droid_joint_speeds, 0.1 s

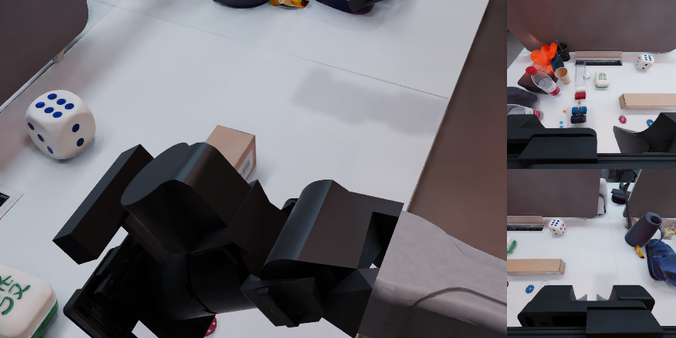R joints 4 73 76 -45 3 3, 334 -287 244, 73 0 -68, 0 -100 0, 18. L joints 1 74 77 -45 0 0, 338 308 253, 74 2 -67, 2 -100 0, 74. Camera 125 545 779, 29 -63 -73, -91 -41 0

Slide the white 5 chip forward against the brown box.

[0.75, 0.22, -0.11, 0.17, 0.48, 0.53, 0.66, 0.00, 0.00, 0.00, 0.00, 0.00, 0.00, 0.01]
